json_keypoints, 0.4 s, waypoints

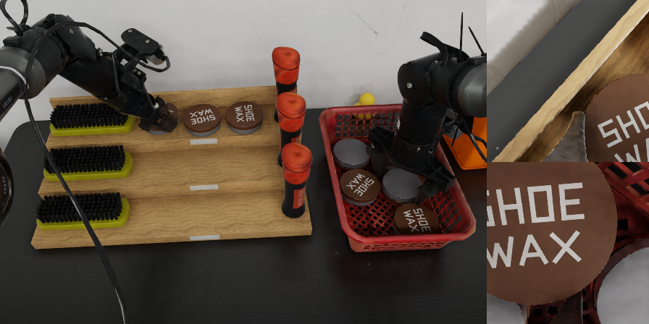R 416 -216 20, 2 -6 -100, -81 -58 2, 76. L 527 187 103, 33 -39 -86, -76 -65 1, 65. Camera 0 34 569, 66 2 -75, -3 -100 -4
{"right": {"points": [414.1, -208.5, 140.1, 455.4, -188.1, 19.4, 377.4, -243.6, 21.4]}, "left": {"points": [487.9, 234.2, 206.7, 494.5, 159.2, 103.9, 559.3, 214.9, 102.9]}}

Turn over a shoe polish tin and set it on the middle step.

{"right": {"points": [413.9, -208.8, 139.9, 447.6, -194.3, 19.3, 384.5, -239.4, 21.2]}, "left": {"points": [488.3, 234.0, 201.1, 498.1, 162.8, 98.0, 554.8, 211.6, 96.8]}}
